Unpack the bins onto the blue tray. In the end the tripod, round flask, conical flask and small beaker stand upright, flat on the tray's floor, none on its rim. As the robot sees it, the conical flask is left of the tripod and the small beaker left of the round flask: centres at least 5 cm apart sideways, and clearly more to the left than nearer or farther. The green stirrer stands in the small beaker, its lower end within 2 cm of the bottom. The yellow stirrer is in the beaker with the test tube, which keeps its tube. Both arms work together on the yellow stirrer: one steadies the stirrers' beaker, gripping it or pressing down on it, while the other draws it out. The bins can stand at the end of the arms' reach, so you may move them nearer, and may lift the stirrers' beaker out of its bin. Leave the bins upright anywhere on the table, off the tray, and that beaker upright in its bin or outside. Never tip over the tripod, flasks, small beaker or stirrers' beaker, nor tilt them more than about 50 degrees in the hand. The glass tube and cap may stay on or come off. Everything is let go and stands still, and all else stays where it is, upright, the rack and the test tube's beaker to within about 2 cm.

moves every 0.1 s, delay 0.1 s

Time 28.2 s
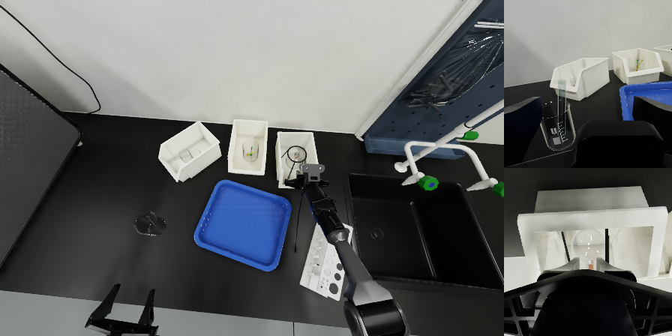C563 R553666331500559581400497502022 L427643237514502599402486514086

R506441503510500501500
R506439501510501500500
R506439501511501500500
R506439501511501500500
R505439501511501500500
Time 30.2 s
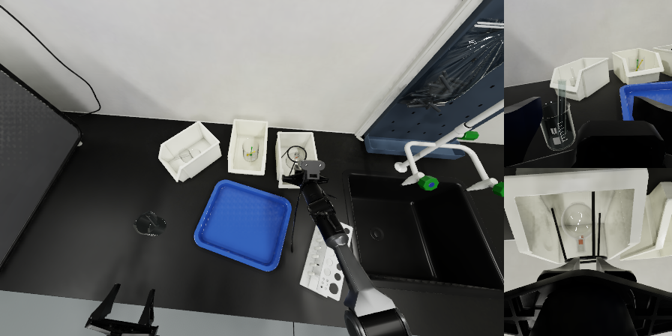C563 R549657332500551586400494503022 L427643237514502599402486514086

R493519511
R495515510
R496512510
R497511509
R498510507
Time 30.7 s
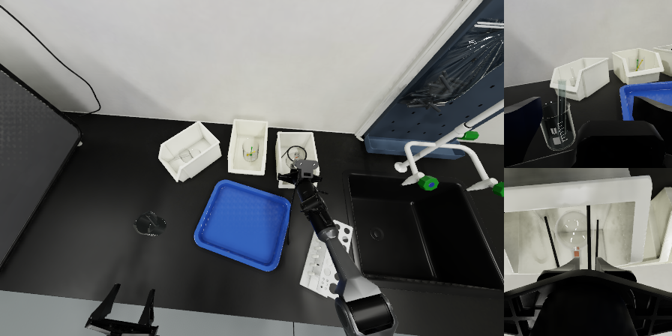C563 R547662336500551586400494503022 L427643237514502599402486514086

R498509506
R499508507
R499508507
R499508505
R500506503
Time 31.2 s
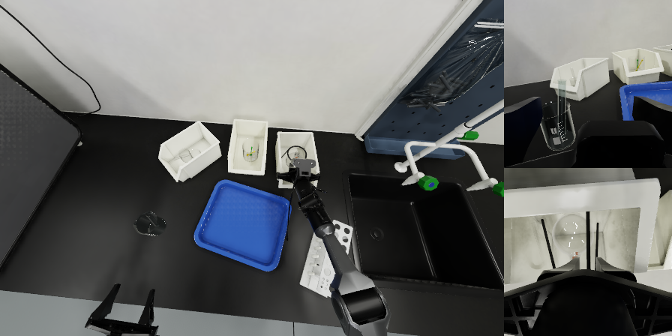C563 R547665338500551586400495503022 L427643237514502599402486514086

R500504502
R500502502
hold
R500502501500500499478
R500502500500500499478
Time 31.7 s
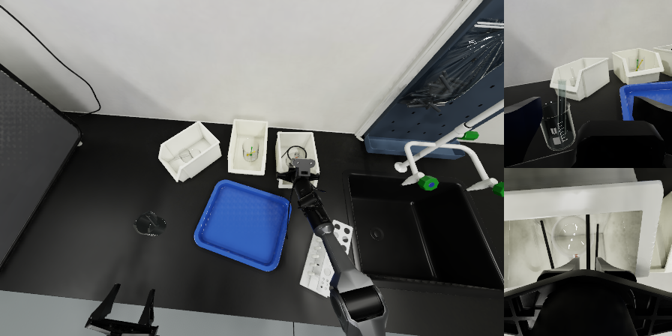C563 R546666339500551586400495503008 L427643237514502599402486514086

R500502500500500499492
hold
hold
hold
hold
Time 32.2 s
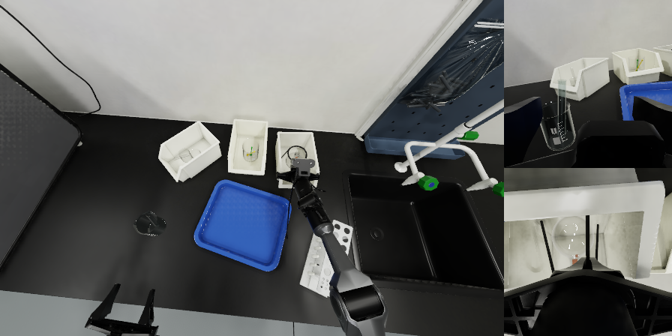C563 R547666339500551586400495503005 L427643237514502599402486514086

hold
hold
hold
R500483499501500500496
R501465499502500501496
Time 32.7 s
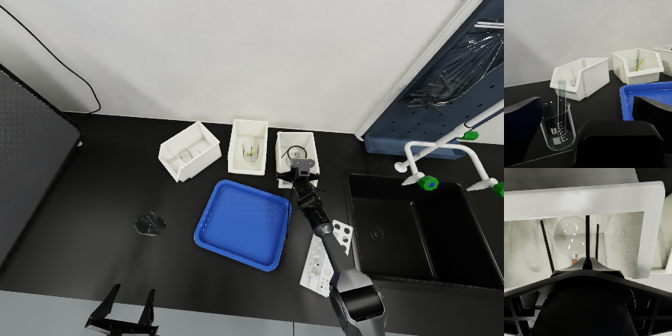C563 R546666339500551586400496503005 L427643237514502599402486514086

R500448493504501501496
R499431487507501502496
R497428485509500502496
R496436484508499502496
R496448483505499502496
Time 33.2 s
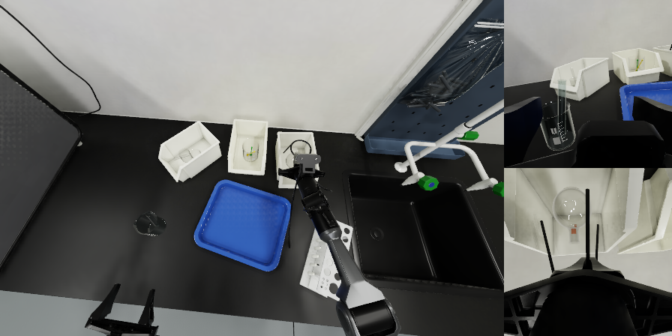C563 R546647335500546589400496503005 L427643237514502599402486514086

R497456483503498502496
R496459480502497502496
R494460478503495502496
R491466473502493502496
R487473469502492503496
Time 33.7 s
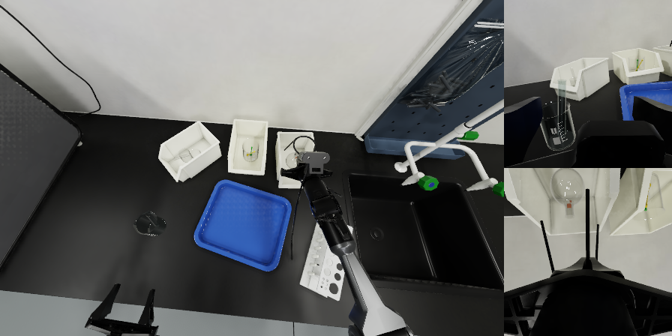C563 R545634327496546589400494498005 L427643237514502599402486514086

R482489467501491503496
R478501467500491503496
R476507469501491503496
R475511472502492503496
R475512474502493504496
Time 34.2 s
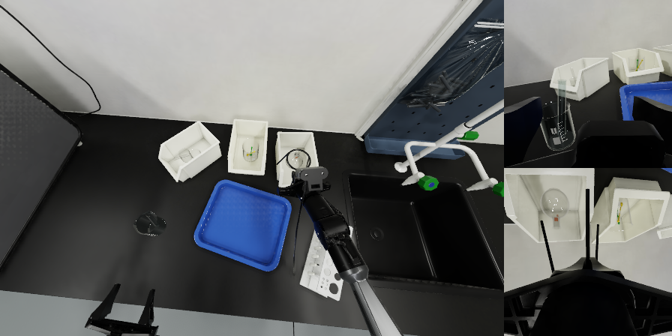C563 R538637312485550585401493487005 L427643237514502599402486514086

R476513475502494504496
R483506484503496503496
R483507484503496503496
R481510481503496502496
R478515476502495502496
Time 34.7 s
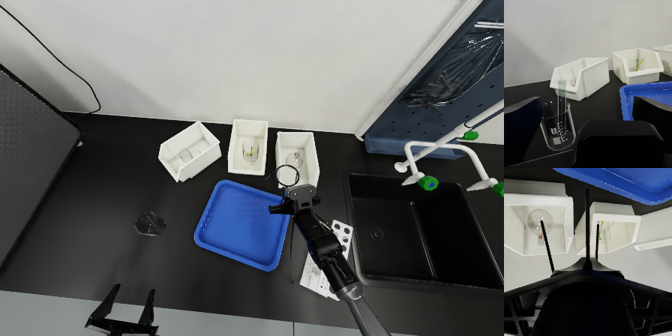C563 R530644302478551583403492479005 L427643237514502599402486514086

R483511484501497503496
R482510483502496502496
R482511480502495501496
R478515475502493500496
R483511483502495501496
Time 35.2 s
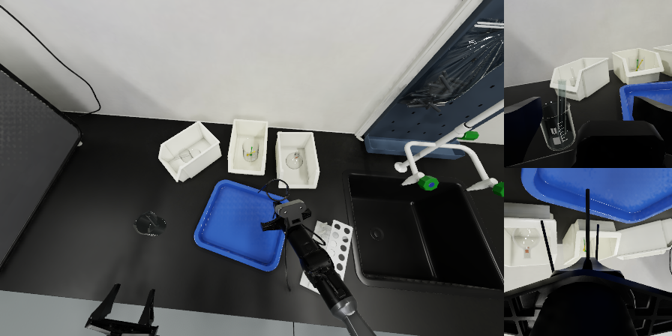C563 R523651291472553580405493471005 L427643237514502599402486514086

R483511484502495501496
R484510485502495501496
R483511484502495500496
R484511486502495500496
R487509489503496500496
